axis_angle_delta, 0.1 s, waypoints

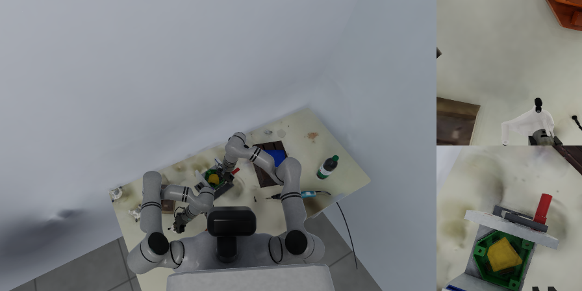R 364 -16 195, 0 12 -99, -57 -81 -10, 15. L 179 212 96, -8 46 -88, -99 -16 1, 24. Camera -146 48 1287, 54 -4 -84, -4 -100 2

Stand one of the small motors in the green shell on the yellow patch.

right position: -0.5 -0.8 0.2; rotation: 0.13 -0.13 0.98 5.8; gripper: 1.5
left position: 2.2 -1.0 2.8; rotation: 0.02 -0.10 -0.99 6.2; gripper: 0.0
